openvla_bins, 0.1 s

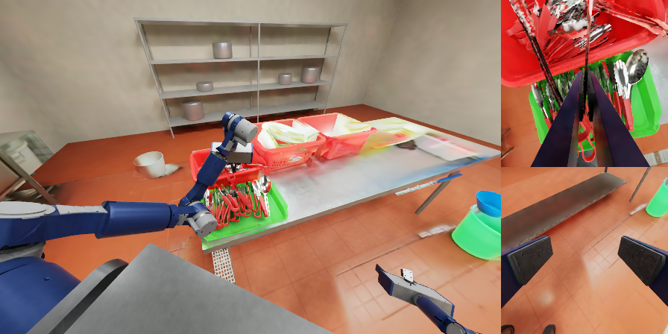R 574 432 660, 30 13 94, 92 22 -32, 86. L -74 10 743, -4 48 87, 100 1 4, 4. Base. Head 22 36. Camera 637, -1 -80 -59

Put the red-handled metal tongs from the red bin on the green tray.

128 128 128 128 128 128 255 147 138 120 132 125 134 0 128 128 128 128 128
